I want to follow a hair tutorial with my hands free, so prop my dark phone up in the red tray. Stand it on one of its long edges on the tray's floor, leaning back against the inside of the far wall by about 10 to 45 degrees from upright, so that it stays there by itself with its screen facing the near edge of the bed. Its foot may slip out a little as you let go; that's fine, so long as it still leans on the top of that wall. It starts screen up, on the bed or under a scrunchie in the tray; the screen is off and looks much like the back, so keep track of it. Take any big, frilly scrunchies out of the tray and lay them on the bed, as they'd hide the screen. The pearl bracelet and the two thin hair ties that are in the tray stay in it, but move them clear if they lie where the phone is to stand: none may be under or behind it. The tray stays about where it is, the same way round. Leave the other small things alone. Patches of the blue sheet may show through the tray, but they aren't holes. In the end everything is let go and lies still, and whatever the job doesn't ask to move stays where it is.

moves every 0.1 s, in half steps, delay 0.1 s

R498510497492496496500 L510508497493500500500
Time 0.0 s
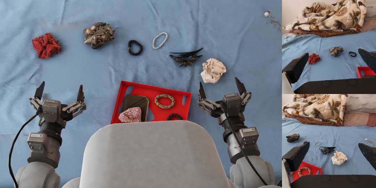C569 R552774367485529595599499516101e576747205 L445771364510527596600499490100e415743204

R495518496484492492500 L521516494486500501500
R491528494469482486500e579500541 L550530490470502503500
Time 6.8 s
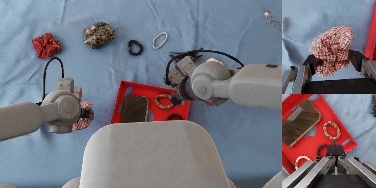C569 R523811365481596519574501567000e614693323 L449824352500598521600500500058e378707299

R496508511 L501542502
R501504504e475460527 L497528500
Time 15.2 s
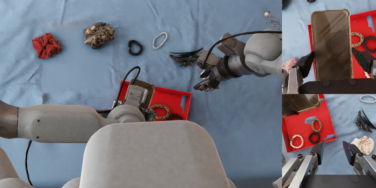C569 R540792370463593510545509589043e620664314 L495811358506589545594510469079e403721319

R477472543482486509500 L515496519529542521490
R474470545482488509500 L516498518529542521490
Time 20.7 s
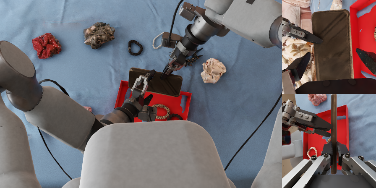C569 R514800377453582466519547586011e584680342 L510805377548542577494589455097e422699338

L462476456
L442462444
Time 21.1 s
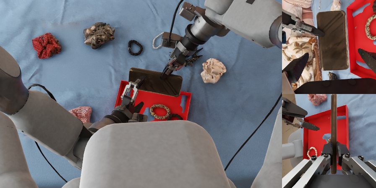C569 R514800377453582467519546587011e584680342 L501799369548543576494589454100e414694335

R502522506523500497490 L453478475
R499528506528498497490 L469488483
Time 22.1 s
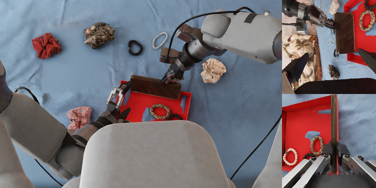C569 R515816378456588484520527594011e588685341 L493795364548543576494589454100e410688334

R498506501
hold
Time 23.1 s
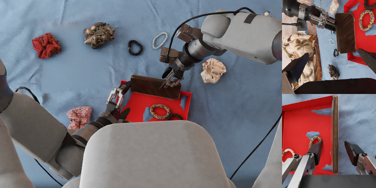C569 R515816379456588484520526594056e589685340 L493795364548543576494588454100e410688334

R525452506499500498538
R536436511499500498523
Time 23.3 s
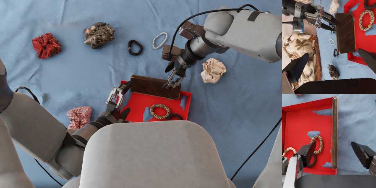C569 R517812380456588484520527594083e590682340 L493795364548543576494588454100e410688334

R537428512500500500510
R530446510e534472482
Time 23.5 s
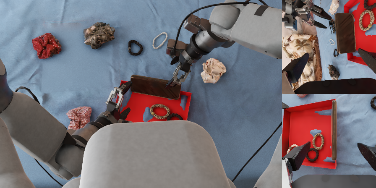C569 R520805381456588484520527594099e593678338 L493795364548543576494588454100e410688334

R518466504e525488486
R503484498
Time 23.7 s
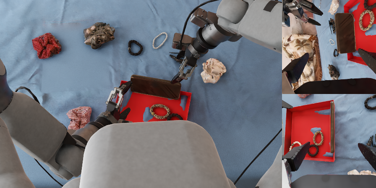C569 R523801382456588485520526594100e596675337 L493795364548543576494588454100e410688334

R502492499
R503498498
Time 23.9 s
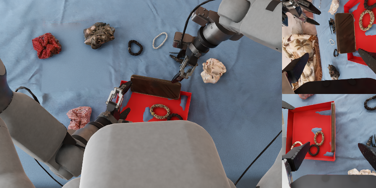C569 R523800382456588484520527594100e597675336 L493795364548543576494588454100e410688334

R502498499
hold
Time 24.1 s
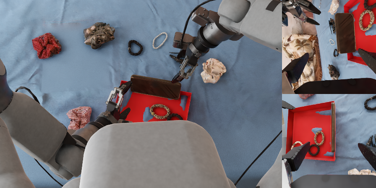C569 R524799382456588484520527594100e597675336 L493795364548543576494588454100e410688334

hold
hold
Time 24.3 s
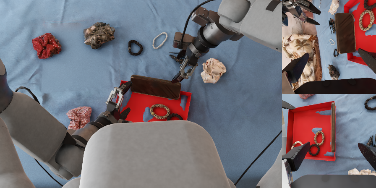C569 R524799382456588484520527594100e597675336 L493795364548543576494588454100e410688334

hold
hold
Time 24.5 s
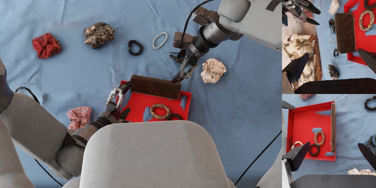C569 R524799382456588484520527594100e597675336 L493795364548543576494588454100e410688334

hold
hold
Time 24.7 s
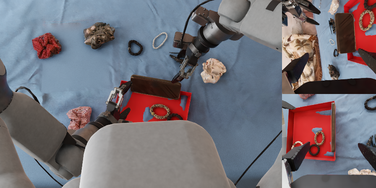C569 R524799382456588484520527594100e597675336 L493795364548543576494588454100e410688334

hold
hold
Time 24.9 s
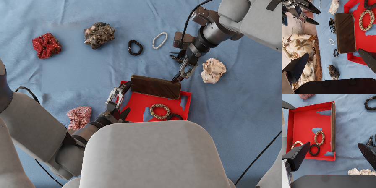C569 R524799382456588484520527594100e597675336 L493795364548543576494588454100e410688334

hold
hold
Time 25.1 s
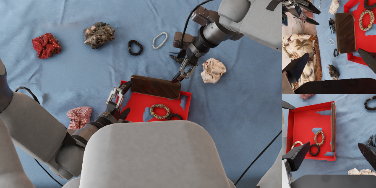C569 R524799382456588484520527594100e597675336 L493795364548543576494588454100e410688334

done
